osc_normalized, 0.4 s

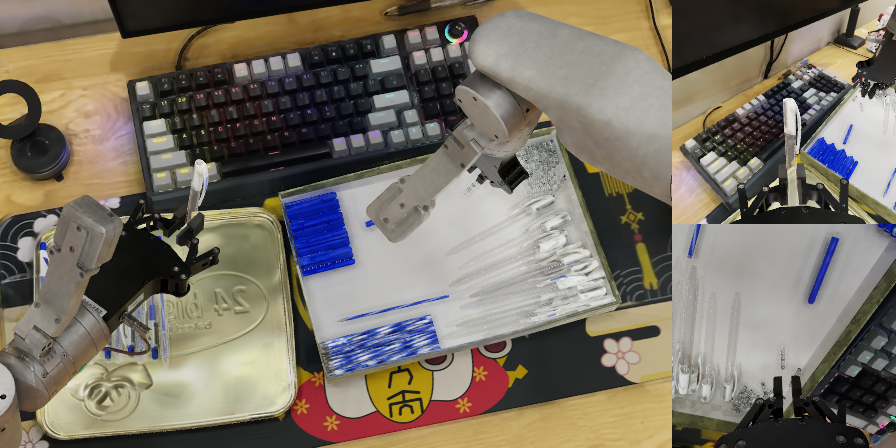R 508 -183 48, 11 -2 -99, 81 58 7, 8. L 457 110 132, 68 -65 -34, -67 -74 6, 8. Camera 108 18 1075, 33 -4 -94, -13 -99 0

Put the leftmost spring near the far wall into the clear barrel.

[-0.010, 0.018, -0.060, 0.025, 0.054, -0.009, 0.77, 0.000, 0.000, 0.000, 0.000, 0.000, 0.000, 1.00]
